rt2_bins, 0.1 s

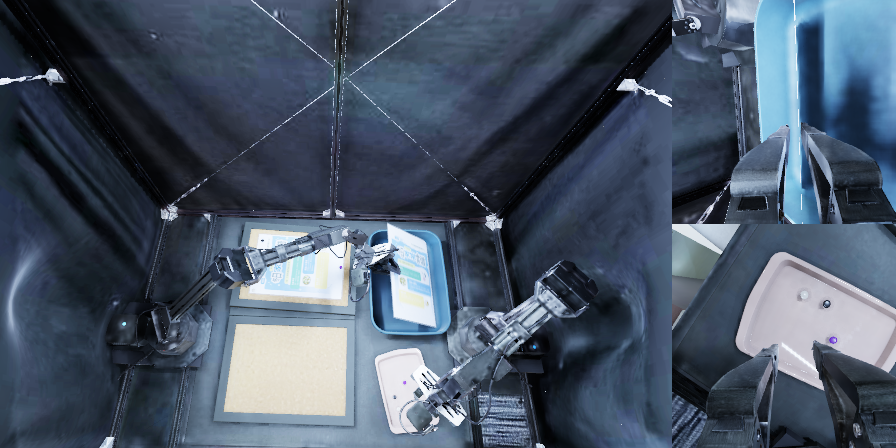R -186 -248 131, -20 23 -95, 77 64 0, 26. L 175 -196 140, -34 -75 -56, -1 60 -80, 8. Camera -211 11 1238, 44 -2 -90, 2 -100 3

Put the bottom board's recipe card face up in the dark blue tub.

0 128 128 128 128 128 128 152 129 127 127 133 128 129 135
